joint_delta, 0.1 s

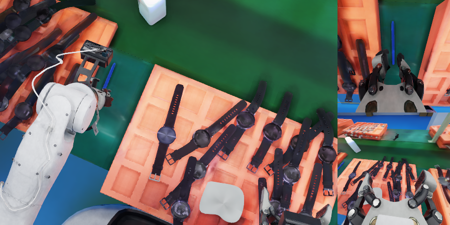R joints -128 -66 93 -136 -72 6 13, 356 -238 209, 96 16 -25, 16 -99 -1, 120. L joints 82 -89 -88 -99 88 4 -77, 416 253 32, 38 2 -93, 6 -100 0, 20. Camera 237 -11 1181, 17 8 -98, 40 -91 0

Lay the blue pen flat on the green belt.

L502499501512500499513499
